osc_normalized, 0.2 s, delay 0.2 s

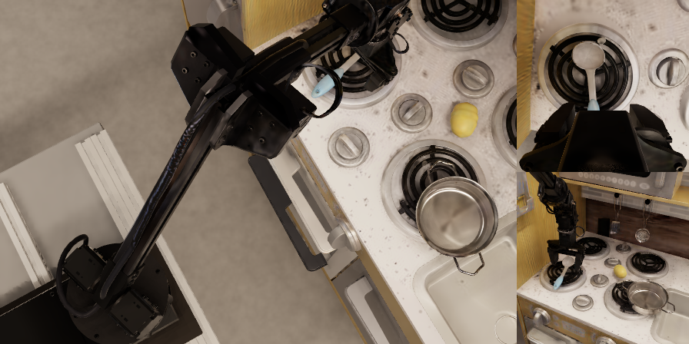R 368 127 72, -3 2 -100, 21 -98 -3, 56. Camera 97 -109 923, 11 20 -97, 87 -49 0

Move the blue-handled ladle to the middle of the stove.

[-0.040, 0.003, -0.014, -0.020, -0.016, 0.029, -1.00]
